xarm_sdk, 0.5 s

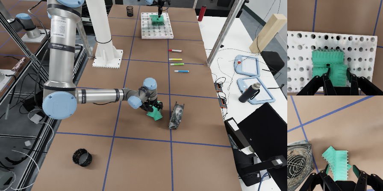R 461 -584 55, 12 5 -99, -94 32 -10, 87. L 487 627 138, -10 -8 -99, 11 -99 7, 60. Camera 419 -1140 1004, -3 57 -82, 100 7 1
right.set_servo_cartesian([461.3, -584.1, 55.5, -174.3, 5.0, -108.2])
right.set_gripper_position(845)
left.set_servo_cartesian([487.0, 626.7, 138.2, 176.1, 6.0, 5.8])
left.set_gripper_position(580)

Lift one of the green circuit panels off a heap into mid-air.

right.set_servo_cartesian([456.8, -598.0, 40.8, -174.3, 5.0, -108.2])
right.set_gripper_position(633)
left.set_servo_cartesian([508.3, 630.0, 127.5, 176.0, 6.0, 5.8])
left.set_gripper_position(256)
